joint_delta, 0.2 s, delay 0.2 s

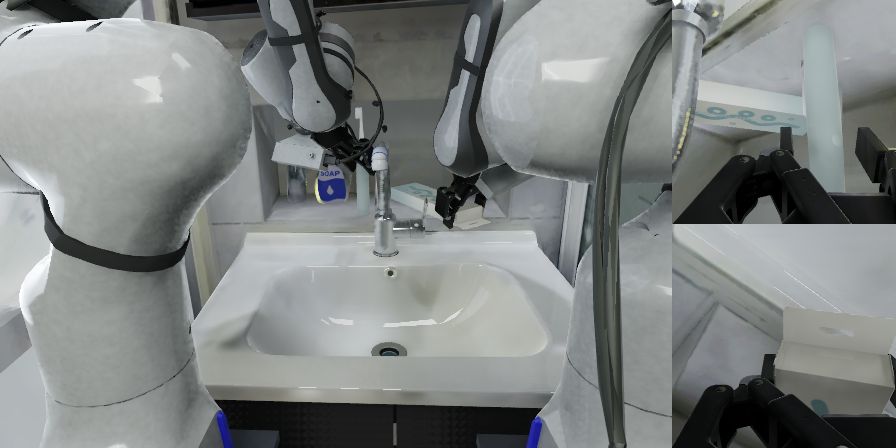R joints -1 27 -1 -132 -24 185 -12, 619 -175 54, 43 2 -90, -51 83 -23, 77. L joints -14 21 -1 -118 -96 161 115, 661 29 151, 54 -47 -70, 65 76 0, 52. Camera -305 -6 375, 94 9 -34, 8 -100 -5

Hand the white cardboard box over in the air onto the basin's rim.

R507456494466504479514459 L509465503450490500509499
